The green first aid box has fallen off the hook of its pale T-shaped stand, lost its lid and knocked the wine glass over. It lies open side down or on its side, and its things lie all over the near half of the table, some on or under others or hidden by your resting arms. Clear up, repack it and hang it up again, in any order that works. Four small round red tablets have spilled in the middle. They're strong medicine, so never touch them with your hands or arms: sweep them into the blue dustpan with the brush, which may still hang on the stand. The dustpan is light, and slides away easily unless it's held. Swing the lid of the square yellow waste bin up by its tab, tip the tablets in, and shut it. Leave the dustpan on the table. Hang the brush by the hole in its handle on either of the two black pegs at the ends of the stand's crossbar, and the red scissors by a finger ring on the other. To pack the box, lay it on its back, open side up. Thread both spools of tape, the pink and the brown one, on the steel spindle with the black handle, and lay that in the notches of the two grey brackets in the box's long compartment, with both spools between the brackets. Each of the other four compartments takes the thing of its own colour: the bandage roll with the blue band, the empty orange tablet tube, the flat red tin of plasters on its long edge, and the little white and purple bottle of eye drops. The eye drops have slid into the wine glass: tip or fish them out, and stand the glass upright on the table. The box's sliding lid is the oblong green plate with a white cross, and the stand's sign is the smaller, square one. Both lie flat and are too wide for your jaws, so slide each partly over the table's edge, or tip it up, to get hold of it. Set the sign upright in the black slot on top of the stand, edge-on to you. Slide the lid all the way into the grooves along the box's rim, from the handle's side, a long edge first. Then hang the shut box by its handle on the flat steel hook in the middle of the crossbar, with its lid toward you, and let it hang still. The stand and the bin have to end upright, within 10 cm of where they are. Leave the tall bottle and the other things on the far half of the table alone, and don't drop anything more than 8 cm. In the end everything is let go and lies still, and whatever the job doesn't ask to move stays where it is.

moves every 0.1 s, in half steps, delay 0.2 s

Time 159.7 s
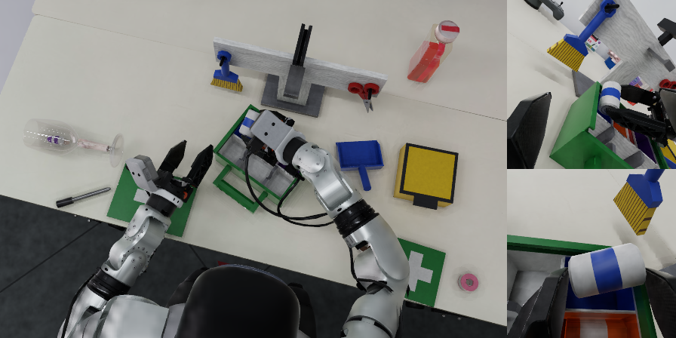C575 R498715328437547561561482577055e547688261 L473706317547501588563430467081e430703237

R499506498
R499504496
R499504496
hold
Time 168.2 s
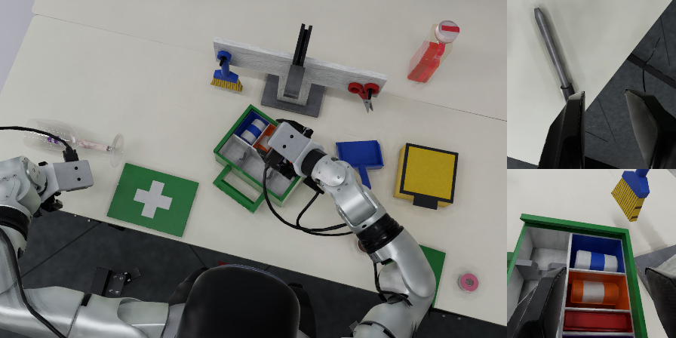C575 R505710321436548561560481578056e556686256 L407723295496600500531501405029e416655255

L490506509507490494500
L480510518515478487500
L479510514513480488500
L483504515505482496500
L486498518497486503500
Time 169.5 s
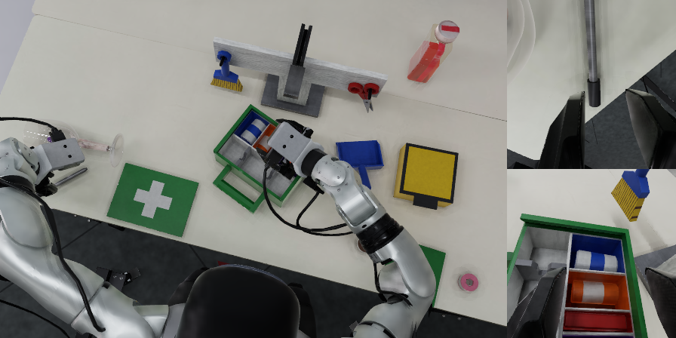C575 R505710321436548561560481578056e556686256 L403724303496600499549501413029e425655268

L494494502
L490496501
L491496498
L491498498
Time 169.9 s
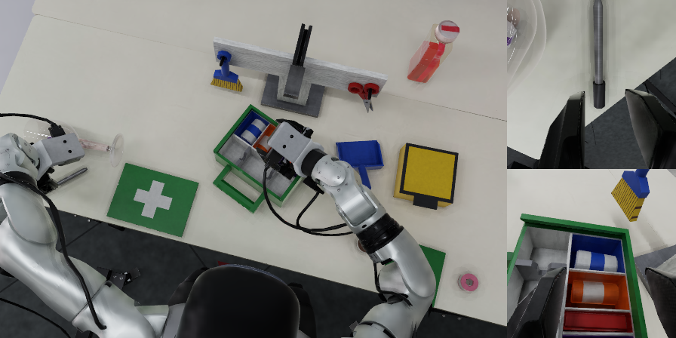C575 R505710321436548561560481578056e556686256 L403724304496600500550501413029e425655269

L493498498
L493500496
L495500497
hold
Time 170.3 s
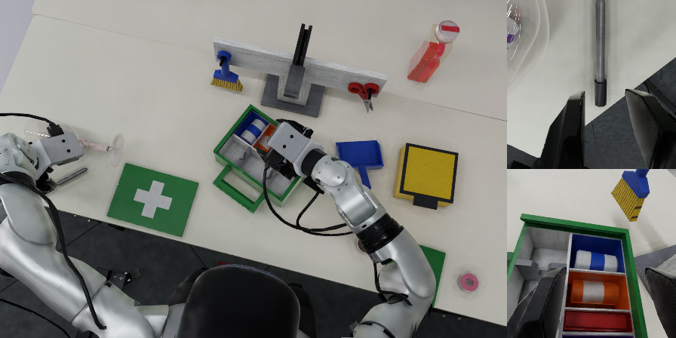C575 R505710321436548561560481578056e556686256 L403723304496600500550502414029e425655269

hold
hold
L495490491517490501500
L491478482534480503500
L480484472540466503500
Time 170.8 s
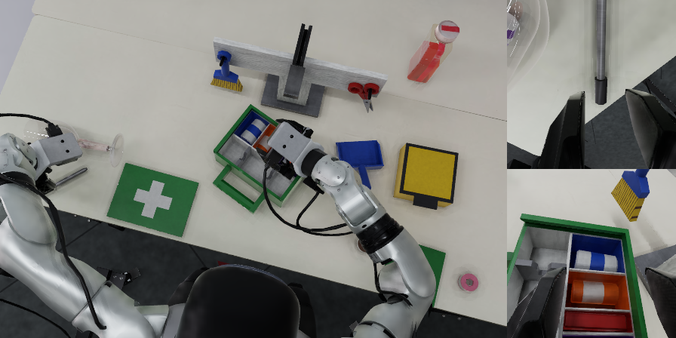C575 R505710321436548561560481578056e556686256 L402722305497600505552505415029e422657264

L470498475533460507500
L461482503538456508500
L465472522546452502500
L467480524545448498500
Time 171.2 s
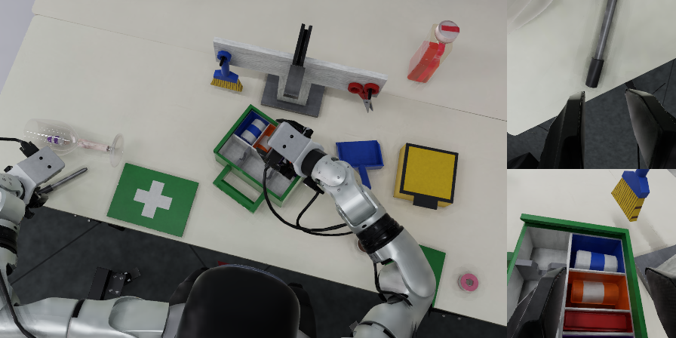C575 R505710321436548561560481578056e556686256 L397722299495596526575521437029e413663247

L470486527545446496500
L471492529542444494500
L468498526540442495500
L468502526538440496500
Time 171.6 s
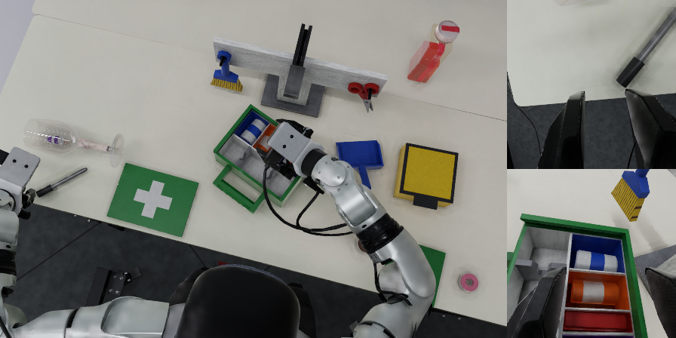C575 R505710321436548561560481578056e556686256 L390721301485587546592530473029e412671241

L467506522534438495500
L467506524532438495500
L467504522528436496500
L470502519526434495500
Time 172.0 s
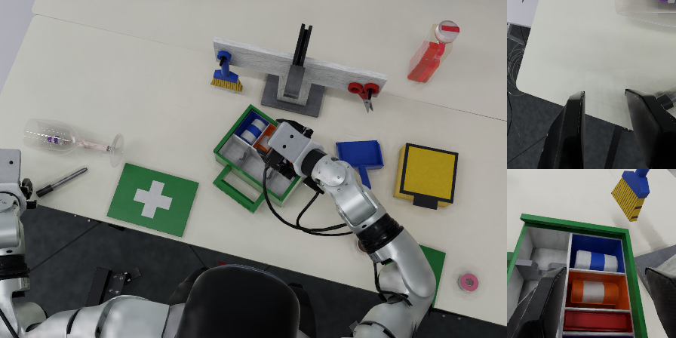C575 R505710321436548561560481578056e556686256 L386725306470578556595525516029e415682242

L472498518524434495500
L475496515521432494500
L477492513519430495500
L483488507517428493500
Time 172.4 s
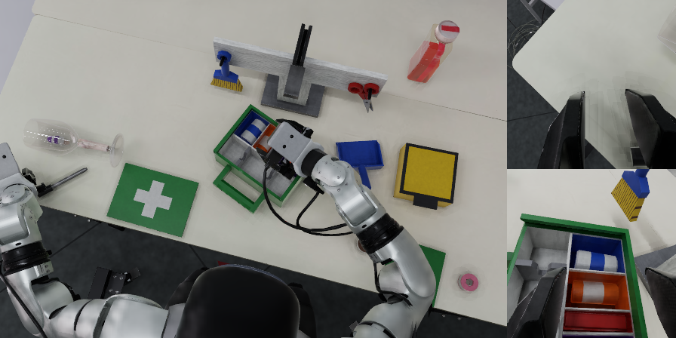C575 R505710321436548561560481578056e556686256 L383729310451573548579513560029e422694251

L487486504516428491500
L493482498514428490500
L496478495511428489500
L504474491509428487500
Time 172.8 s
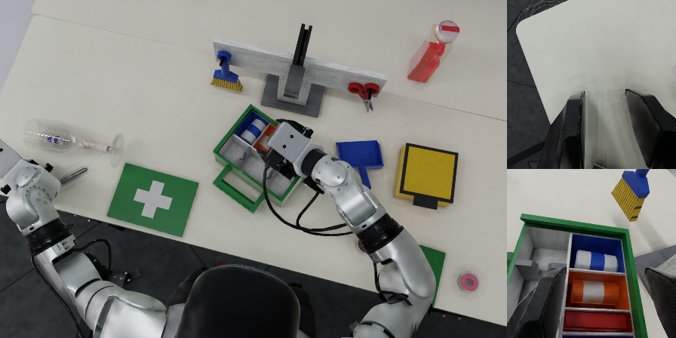C575 R505710321436548561560481578056e556686256 L384730312441575530548502588029e431698261

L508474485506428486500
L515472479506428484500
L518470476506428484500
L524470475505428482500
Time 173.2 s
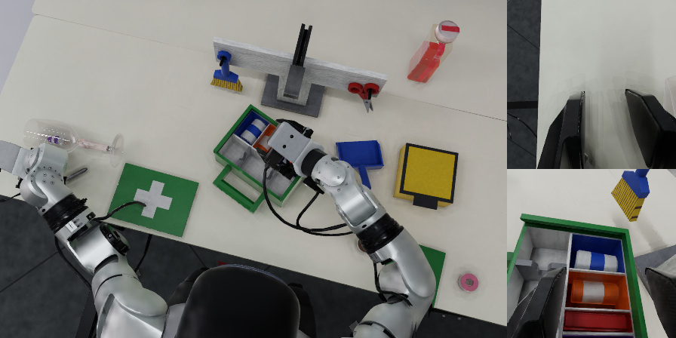C575 R505710321436548561560481578056e556686256 L388729310443581511514497599029e437697270

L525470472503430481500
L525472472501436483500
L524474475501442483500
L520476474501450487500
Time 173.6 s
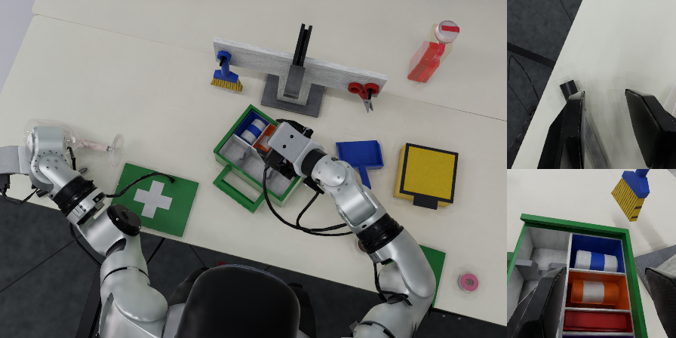C575 R505710321436548561560481578056e556686256 L395727307456589491474497597029e443693277

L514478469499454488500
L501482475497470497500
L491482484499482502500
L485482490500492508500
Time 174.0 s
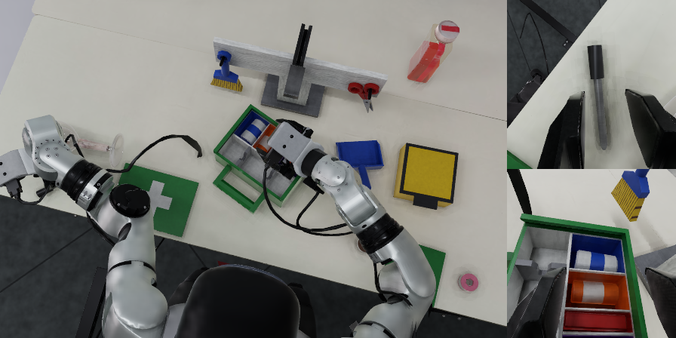C575 R505710321436548561560481578056e556686256 L401726304470594482452502588029e447688282

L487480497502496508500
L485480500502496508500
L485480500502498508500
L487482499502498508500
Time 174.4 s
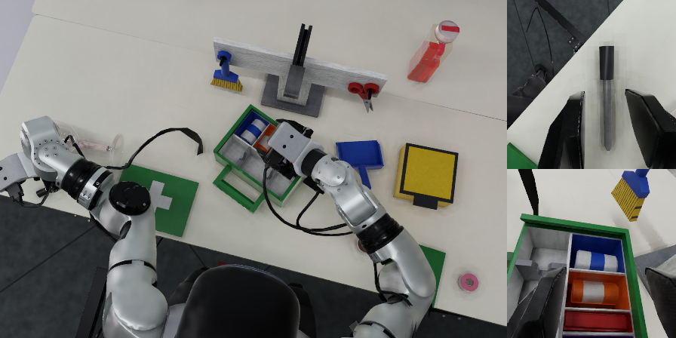C575 R505710321436548561560481578056e556686256 L401726303470594480450502586029e448687283

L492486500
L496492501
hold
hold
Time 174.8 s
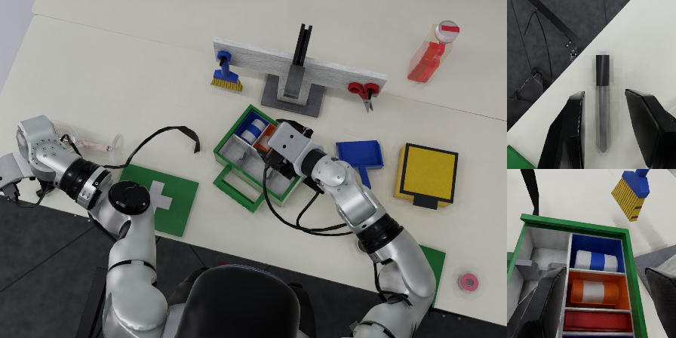C575 R505710321436548561560481578056e556686256 L399724303468593481449500586029e448687283

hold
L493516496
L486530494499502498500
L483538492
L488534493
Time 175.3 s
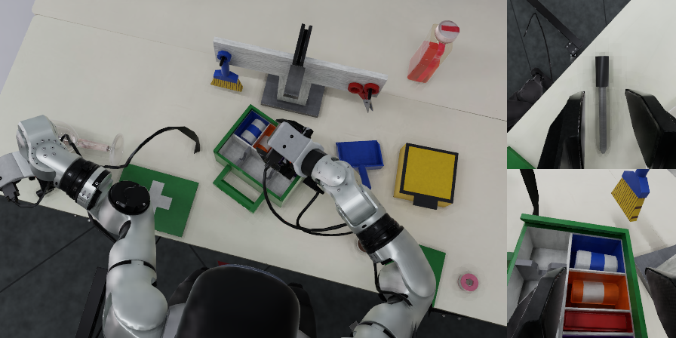C575 R505710321436548561560481578056e556686256 L398725302467592480449500586029e447687283

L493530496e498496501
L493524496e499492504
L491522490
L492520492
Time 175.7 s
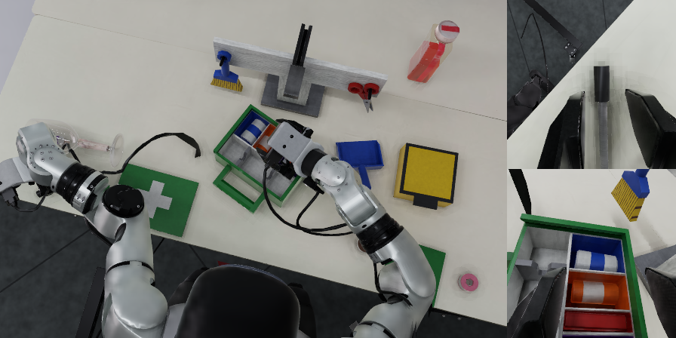C575 R505710321436548561560481578056e556686256 L396730302468593482450500587029e445688282

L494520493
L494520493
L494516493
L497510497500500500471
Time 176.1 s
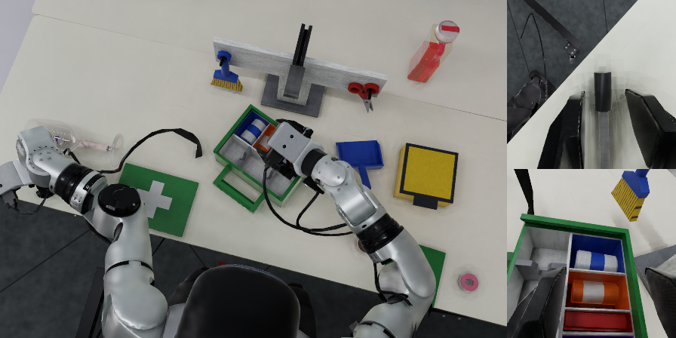C575 R505710321436548561560481578056e556686256 L395733301468593481450500587029e445687282

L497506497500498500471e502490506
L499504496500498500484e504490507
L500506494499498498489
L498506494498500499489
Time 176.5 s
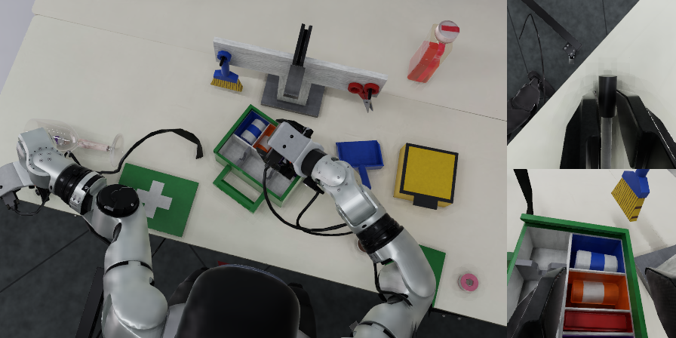C575 R505710321436548561560481578056e556686256 L395733301468593482450500586012e444687282

L501504498499500498489
L501504498
L501504498
L501504498
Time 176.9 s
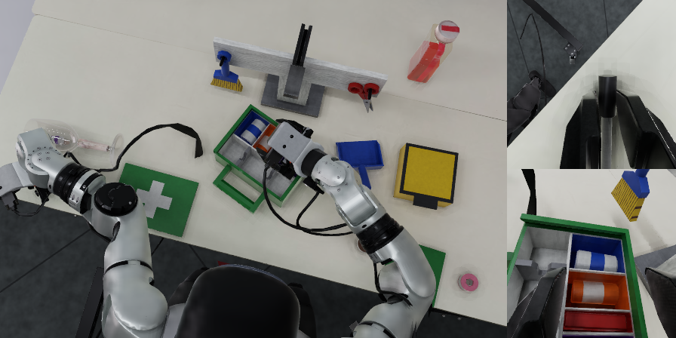C575 R505710321436548561560481578056e556686256 L395733301468593481449500586012e445686282

L501504498
R532492466489498497493 L504476505503502503490
R562484433479494493493 L503446512508502506490
R588490407469496486495 L506430529519506516490
R586498399466496482500 L505426540525508524490
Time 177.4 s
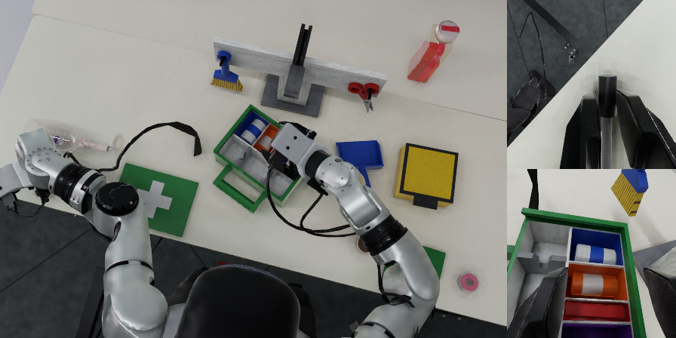C575 R512710317439553559560483578050e560683252 L395731302468593484450498587012e447686283

R589518396463502477500 L517436553533510528490
R592528398461508473500 L521436561537510529490
R554522433472506483500 L517456545526508520490
R522510469488502493500 L505472526515504510490
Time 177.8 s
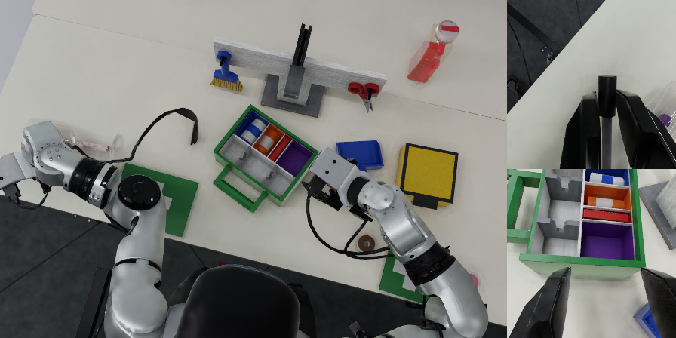C575 R530711299449574545559492580049e569675242 L399720310454589501457476587012e455685285

R500504494 L499484513507502504490
L503490512505502503490e508488506
L503490512
L502492506
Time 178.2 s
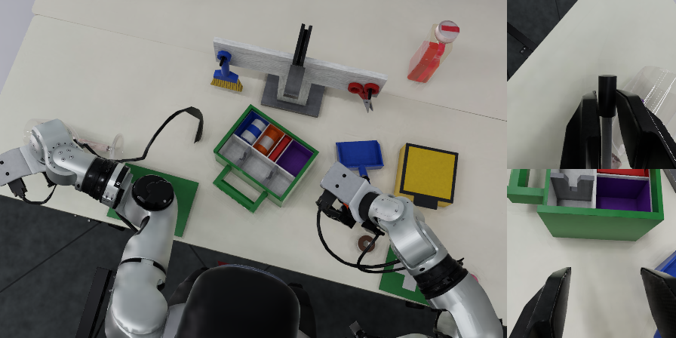C575 R531712296450576542559494581049e571673239 L399718311451587505458471586012e458685286

R504500501
hold
hold
hold
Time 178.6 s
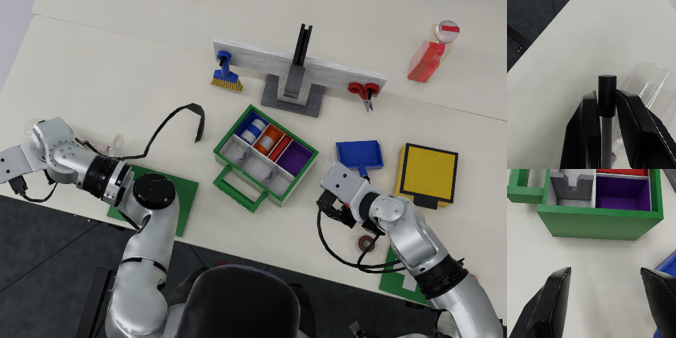C575 R531712296450576542559494580049e571673239 L399718312451587506459471586012e458684286

hold
hold
hold
Le509474510
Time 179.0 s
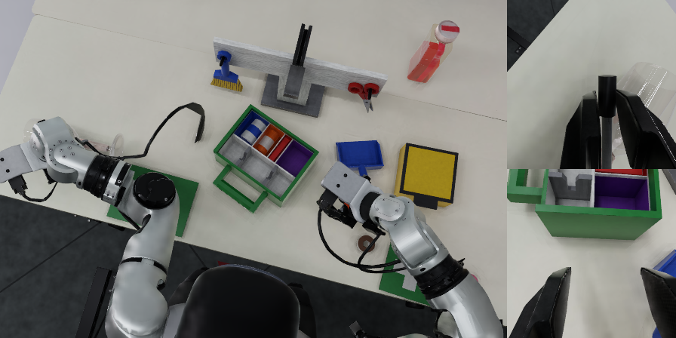C575 R531712296450576542559494580049e571673239 L399717312450587506459470586012e459682287

Le516446519
L500504494e516426520
L499510488e506426515
L501508496
L506504507
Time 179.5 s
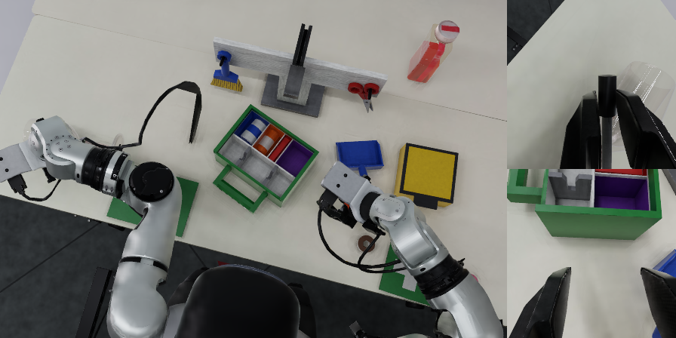C575 R531712296450576542559494580049e571673239 L398717311450587506457470585012e460676289

L508500514504508499490
L508496514506506498490
L507496510
L504498505
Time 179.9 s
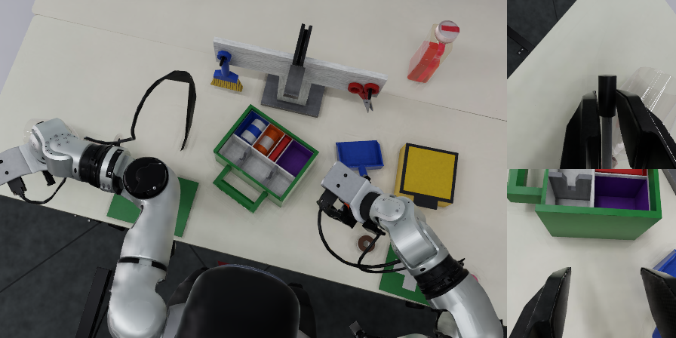C575 R531712296450576542559494580049e571673239 L399718312450587506458470586012e461672290

hold
hold
hold
hold
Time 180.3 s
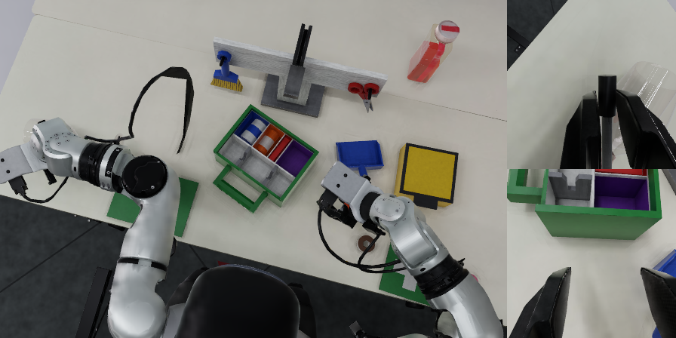C575 R531712296450576542559494580049e571673239 L399718312451587507459470586012e461671290

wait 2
Le499526496
hold
L499496504
L501494502
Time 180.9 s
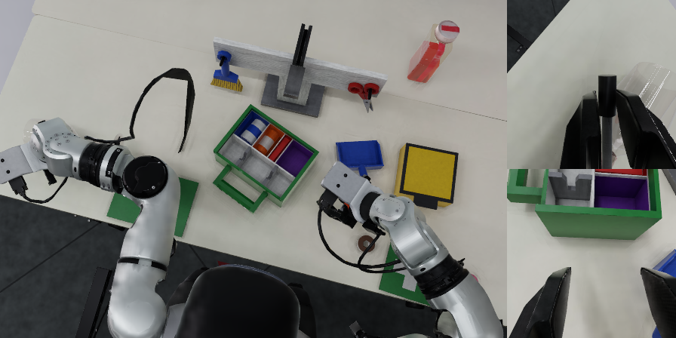C575 R531712296450576542559494580049e571673239 L399718312451587506459471586012e461671290

hold
hold
hold
hold
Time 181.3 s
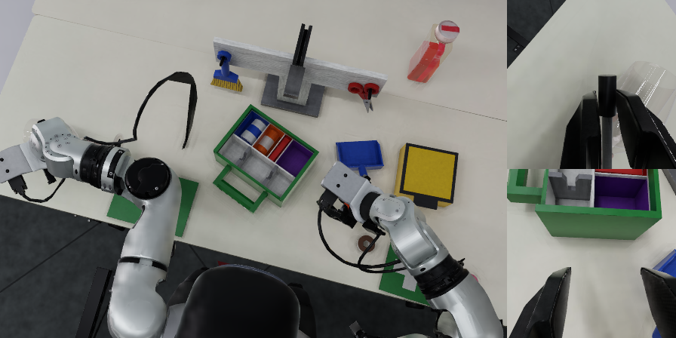C575 R531712296450576542559494580049e571673239 L399717312451587507459469586012e461673290

hold
hold
hold
L496498501501498502490e500502500
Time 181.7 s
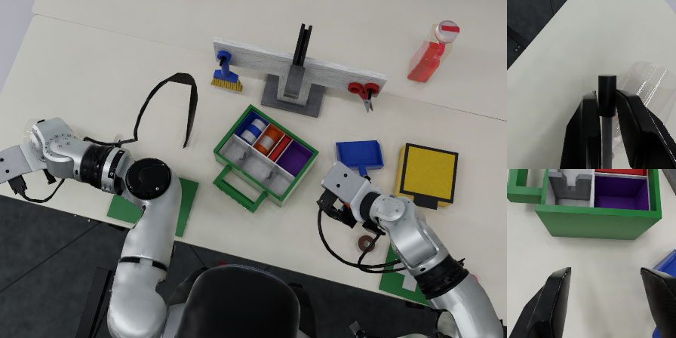C575 R531712296450576542559494580049e571673239 L399717312451587507459470586012e461673290

L487490499502496508490e498506499
L472474497506490515490e498510499
L459458495511486524490e497514497
L448438494517480531490e495516497
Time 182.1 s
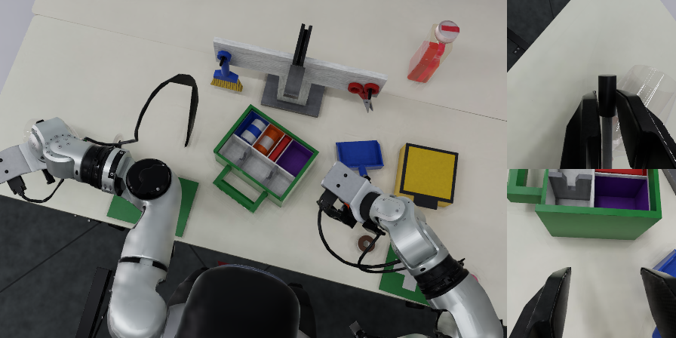C575 R531712296450576542559494580049e571673239 L397716312448585507458467585012e461675289

L443422495521478538490e495520495
L443404497526478542490e492524494
L451390501532480547490e493528491
L463378510539486549490e493532490
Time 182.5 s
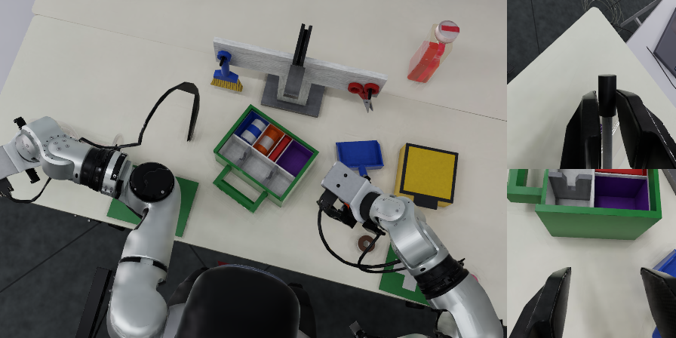C575 R531712296450576542559494580049e571673239 L388705311431572507457451576012e460678288

L480372518546490552490e492534488
L499370527549498551490e494534485
L523372537552506546490e493534483
L544380546553516541490e491536482
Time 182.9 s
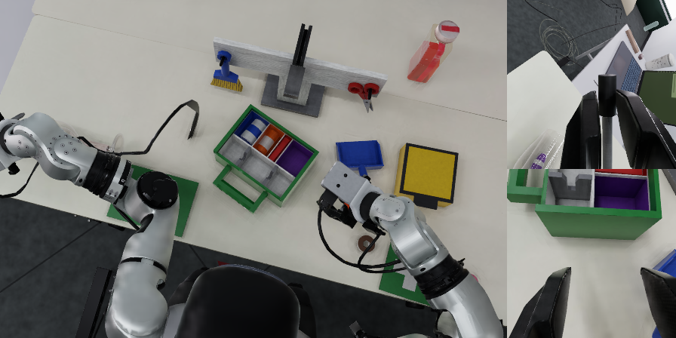C575 R531712296450576542559494580049e571673239 L383685313412545516472424559012e458685286

L567396554551526535490e492536479
L589416560549536528490e494536477
L607438564545544519490e493536475
L620462564538550508490e492534473
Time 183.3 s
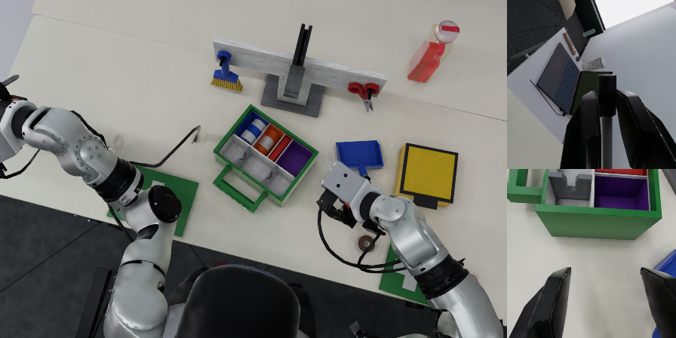C575 R531712296450576542559494580049e571673239 L393668323409517538498407538012e457691282

L629486562531554500490e492532473
L634510556523558492490e494532471
L635530545515558486490e494530471
L632544536507556481490e494528471
